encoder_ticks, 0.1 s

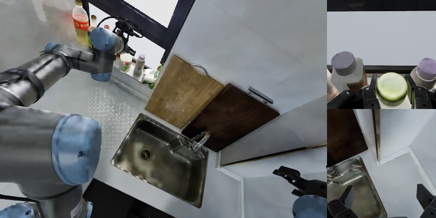R joints -109 -63 -100 -80 84 12, 315 -558 316, 38 -25 -89, -55 -84 0, 88. L joints -77 -112 -90 -14 74 11, 813 243 186, 81 -11 -58, -14 -99 0, 41. Camera 141 74 695, 58 -19 -79, 20 -91 37
807,1332,909,1132,3000,2185,88,1167,771,1023,1884,2885,2172,41

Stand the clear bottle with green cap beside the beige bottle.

807,1332,909,1132,3000,2185,88,1157,713,1098,1866,2888,2171,0
